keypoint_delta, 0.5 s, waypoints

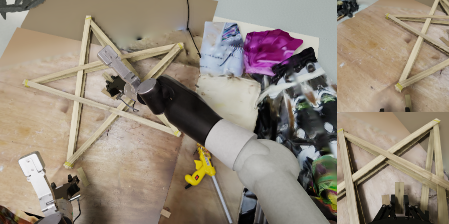R -181 935 469, -57 64 51, 67 1 74, 15. L -287 887 136, -27 79 56, 90 -1 44, 40. Camera 987, 0 93 36, 100 0 0

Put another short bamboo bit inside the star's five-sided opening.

R498508499510501510489501487 L500500500501500500501500500
